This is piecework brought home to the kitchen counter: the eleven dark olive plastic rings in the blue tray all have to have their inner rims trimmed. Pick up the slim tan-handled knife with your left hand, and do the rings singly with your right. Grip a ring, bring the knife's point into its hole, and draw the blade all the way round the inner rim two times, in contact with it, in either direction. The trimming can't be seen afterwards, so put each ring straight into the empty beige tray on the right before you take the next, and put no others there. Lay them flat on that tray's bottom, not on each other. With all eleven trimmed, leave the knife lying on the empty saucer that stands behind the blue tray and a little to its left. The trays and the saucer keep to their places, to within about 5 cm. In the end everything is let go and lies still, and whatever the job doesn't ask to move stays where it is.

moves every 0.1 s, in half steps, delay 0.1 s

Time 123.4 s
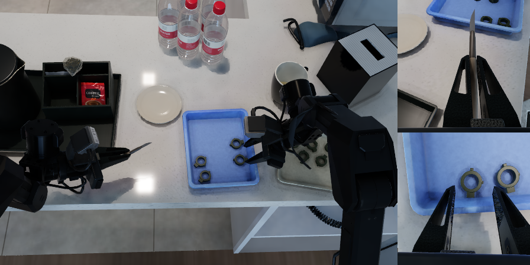C561 R542710346443582497497501600038 L475697339588531536538500408008

R494496500
R496494502
R496494500
R496494500
R496494500
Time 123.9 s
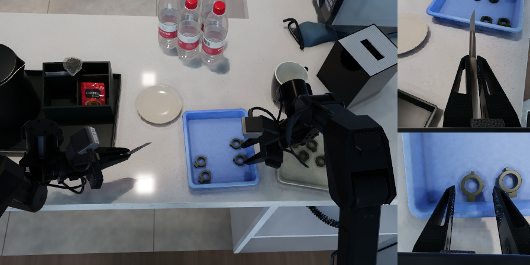C561 R542710346443582497497501600038 L475697339588531536538500408008

R496496500
hold
hold
hold
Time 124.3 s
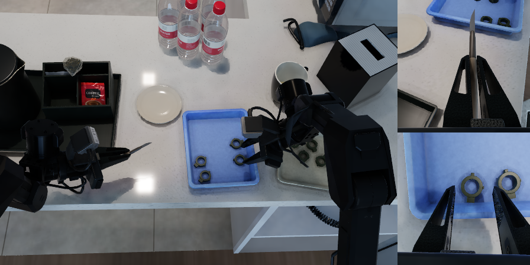C561 R542710346443582497496500600038 L475697339588531536538500408008

hold
R494516500
R490532497
R492536494
R496534492
R500526496
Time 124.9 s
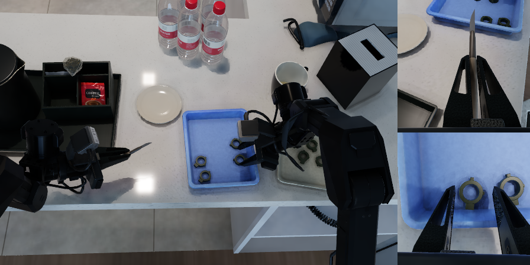C561 R540714346442582498496499600038 L475697339588531536538500408008

R500522498
R500514498
R500510498
R502506498
